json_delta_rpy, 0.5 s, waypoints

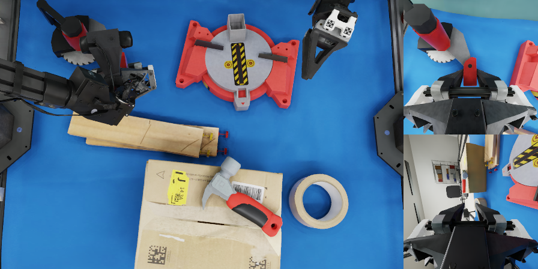R 85 -191 176, -87 37 -34, 33 -8 -94, 30. L 139 189 34, 66 16 -74, 20 -98 -3, 32. Camera -178 7 784, 23 0 -97, 2 -100 1

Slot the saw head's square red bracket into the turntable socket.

{"right": {"position": {"x": 0.1, "y": 0.0, "z": 0.1}, "rotation": {"roll": 0.0, "pitch": -0.1, "yaw": 0.0}, "grip": 0.45}, "left": {"position": {"x": -2.7, "y": -13.1, "z": 23.8}, "rotation": {"roll": -1.8, "pitch": 0.1, "yaw": -0.5}, "grip": 0.22}}
